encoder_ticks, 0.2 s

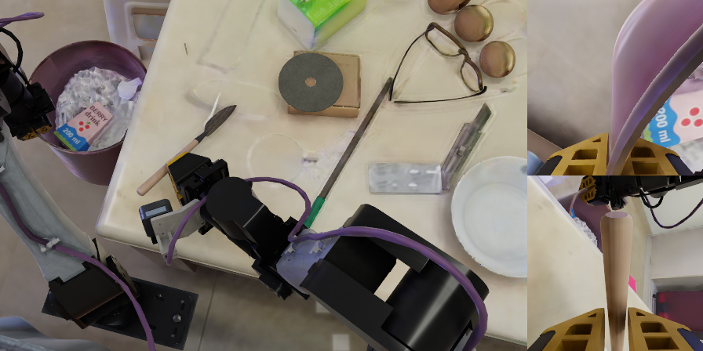R joints 66 115 39 55 2 -72, 199 201 510, 41 84 -35, 42 17 89, 10. L joints 45 135 76 -34 -3 0, 253 499 347, -8 -1 -100, 70 -71 -5, 3. Camera 1 5 1311, 27 8 -96, 25 -97 -1
2798,3354,2496,2675,2073,1231,10,2565,3581,2909,1656,2015,2053,3

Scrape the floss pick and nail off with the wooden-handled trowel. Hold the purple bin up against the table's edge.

2801,3350,2496,2695,2080,1233,0,2559,3553,2915,1648,2025,2047,0
